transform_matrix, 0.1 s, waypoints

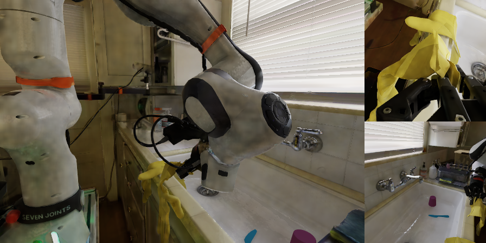R 334 -45 279, -4 81 -59, 93 25 27, 12. Camera 108 -502 518, 42 89 -19, 91 -42 0
matrix: -0.366 0.930 -0.041 0.334 0.535 0.247 0.808 -0.045 0.761 0.274 -0.588 0.279; gripper: 0.012

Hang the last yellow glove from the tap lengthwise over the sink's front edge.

matrix: -0.385 0.922 -0.033 0.371 0.511 0.243 0.825 -0.044 0.769 0.301 -0.565 0.247; gripper: 0.000
